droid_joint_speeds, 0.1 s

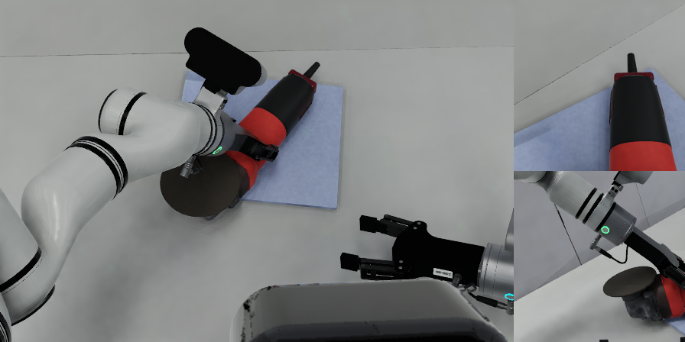R joints 17 122 -51 -41 -103 -89 80, 338 -80 127, 36 90 -26, 83 -43 -34, 63. L joints -61 -113 118 32 124 35 -168, 528 47 65, 47 -31 -83, -61 -79 -5, 63. Camera -22 52 922, 50 -1 -87, -3 -100 0

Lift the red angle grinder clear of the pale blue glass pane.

[-0.03, -0.16, -0.36, 0.09, 0.35, 0.08, 0.04, 0.00, -0.07, -0.02, -0.02, -0.12, -0.12, 0.00, 0.08, 0.00]
